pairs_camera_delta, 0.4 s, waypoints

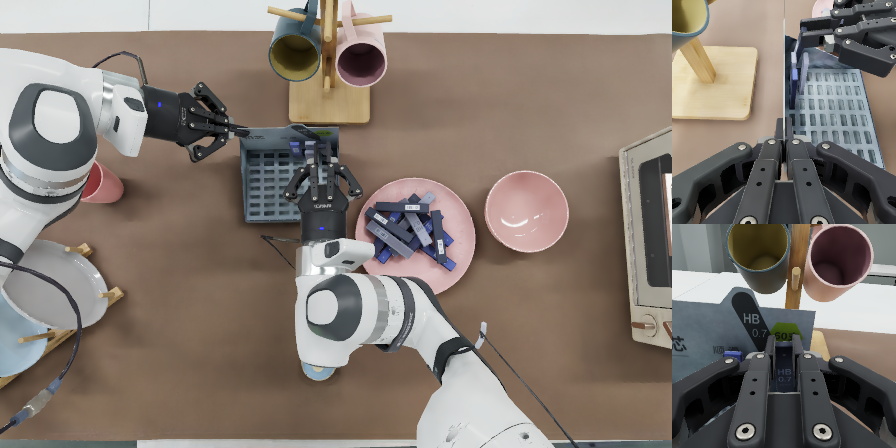R -23 -124 753, -2 -97 25, 100 -4 -6, 18. L -161 -156 745, 77 6 63, 2 99 -12, 3. Camera 854, 0 -12 -99

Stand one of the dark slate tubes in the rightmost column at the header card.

R: position x=-1 y=+1 z=-6 rotation rx=-0.5 ry=+1.3 rz=+1.4 grip=-18 | L: position x=-3 y=+2 z=+6 rotation rx=-0.4 ry=-0.6 rz=+0.5 grip=-3
